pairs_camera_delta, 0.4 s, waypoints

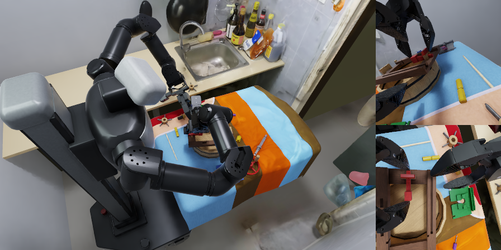R 43 41 1232, -1 25 97, 100 -7 3, 72. L 31 -18 1263, 38 92 -9, 22 0 98, 92. Camera 1146, 0 -57 -82

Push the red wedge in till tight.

R: position x=-2 y=+0 z=+0 rotation rx=-0.3 ry=-0.3 rz=+0.1 grip=-47 | L: position x=+0 y=+0 z=+0 grip=-1
